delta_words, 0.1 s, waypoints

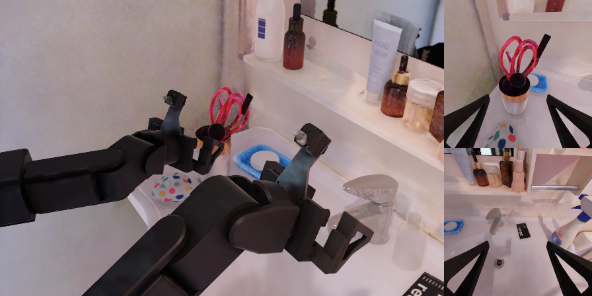R 138 404 506, 78 39 48, 53 -3 -85, 99. L -44 515 874, 57 27 77, 80 0 -60, 97. Camera 636, 0 52 85, 100 0 0

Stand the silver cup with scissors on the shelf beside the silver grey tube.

R up 2 away 1 L left 7 down 24 near 2 tipnear 1 tipleft 1 open 2
